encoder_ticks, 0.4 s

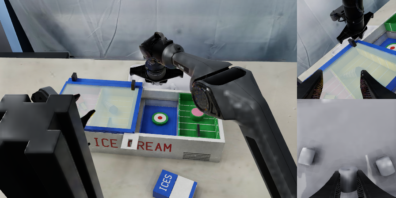R joints 31 145 -124 -20 51 44, 542 -56 52, 50 -5 -86, -7 -100 2, 18. L joints -34 87 -12 -4 -59 31, 295 123 162, 86 -47 -18, -49 -71 -50, 45. Camera -157 -48 592, 75 2 -66, 3 -100 0
2396,3695,636,1817,2632,2549,18,1656,3037,1916,1998,1378,2398,45

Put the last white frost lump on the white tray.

2392,3726,615,1808,2612,2561,0,1656,3037,1916,1998,1378,2398,46
